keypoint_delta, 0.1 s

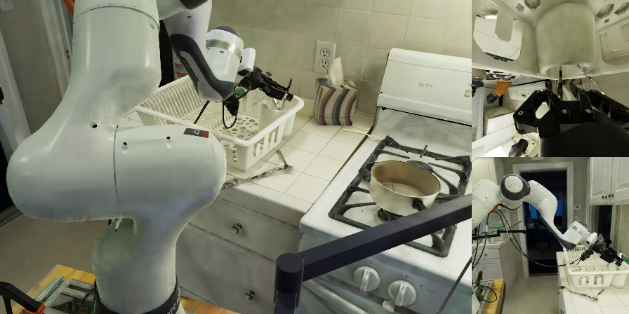R 147 486 1161, 83 49 26, -28 -2 96, 46. Camera 628, 0 52 85, 100 0 0

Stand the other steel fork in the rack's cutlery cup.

R476486491499500503501501495
